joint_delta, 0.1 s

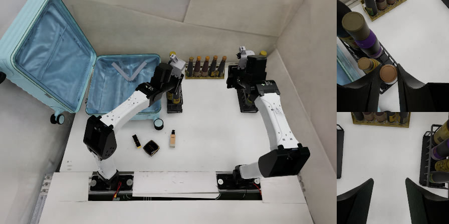R joints 4 82 86 -38 -1 0, 405 -277 281, 82 7 -58, 8 -100 -1, 53. L joints -38 104 92 -16 0 0, 424 -19 235, 70 -54 -47, -61 -80 0, 24. Camera -151 26 953, 50 0 -87, -1 -100 -1

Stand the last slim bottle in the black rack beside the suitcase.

R500500500500500500501 L500495427596499503476
